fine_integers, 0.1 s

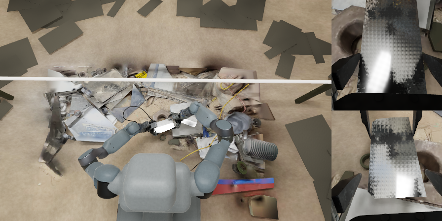R 427 -66 131, -25 66 -71, 94 34 0, 101. L 398 26 110, 22 -60 -77, -94 -34 0, 97. Camera 62 -46 1572, 32 1 -95, 1 -100 -1
42661,-6583,13103,-13942,-19937,-5763,10082,39792,2593,11011,21569,-15114,7767,9689

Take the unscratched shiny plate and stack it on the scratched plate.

42585,-5830,12812,-13941,-19910,-5822,10136,39772,2574,11017,21582,-15108,7780,5587
